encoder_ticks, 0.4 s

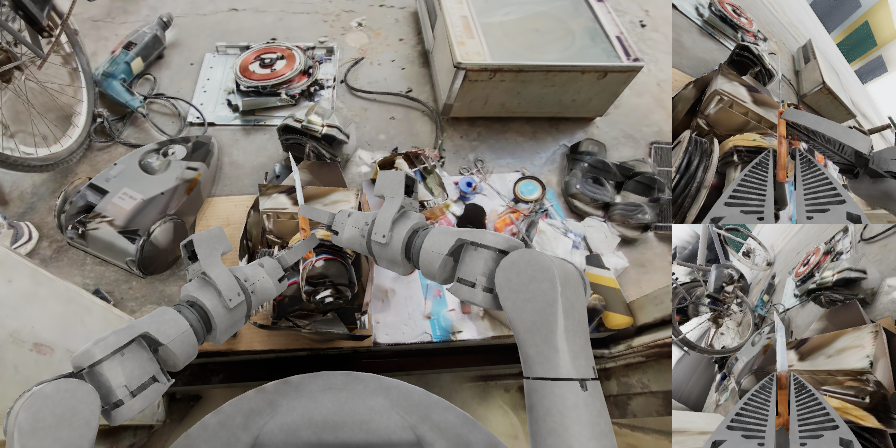R joints -39 4 1 -89 36 -64 7, 610 42 245, 54 65 -53, 15 -69 -70, 15. L joints 60 -1 -6 -109 -50 58 5, 551 49 235, 68 -52 -52, 1 -70 71, 27. Camera 260 2 827, 49 -1 -87, -1 -100 0
1600,2097,2056,1039,2452,1324,2128,15,2728,2034,1977,803,1483,2709,2108,27

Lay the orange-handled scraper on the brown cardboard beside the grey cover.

1600,2092,2053,1039,2462,1327,2122,0,2728,2046,1986,807,1473,2694,2116,0
